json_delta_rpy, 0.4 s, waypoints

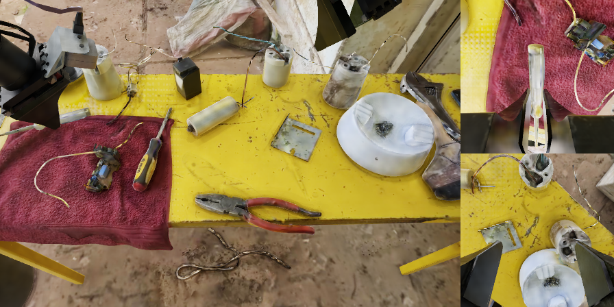R 471 -190 176, 44 39 -81, 64 -77 -2, 87. L 368 286 86, 13 -37 -92, -94 -35 0, 14. Camera 37 17 479, 54 -5 -84, -5 -100 3

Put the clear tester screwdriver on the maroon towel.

{"right": {"position": {"x": 48.2, "y": 48.5, "z": -26.8}, "rotation": {"roll": 1.8, "pitch": -3.6, "yaw": 12.2}}, "left": {"position": {"x": -0.6, "y": 2.5, "z": -42.0}, "rotation": {"roll": -3.0, "pitch": -0.7, "yaw": -2.4}, "grip": 0.00}}
